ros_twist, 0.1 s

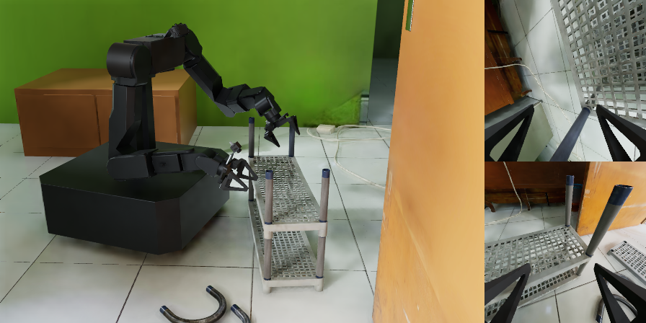R 449 -232 344, 93 0 -38, 1 -100 2, 99. L 453 231 359, 60 2 -80, -80 -2 -60, 99. Camera 946 -1666 972, -32 88 -34, 94 34 0

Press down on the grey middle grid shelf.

right_twist: {linear: {x: 0.000, y: 0.000, z: 0.000}, angular: {x: 0.00, y: 0.00, z: 0.00}}
right_gripper: {position: 0.099}
left_twist: {linear: {x: -0.006, y: -0.039, z: 0.065}, angular: {x: 0.02, y: 0.10, z: -0.22}}
left_gripper: {position: 0.088}
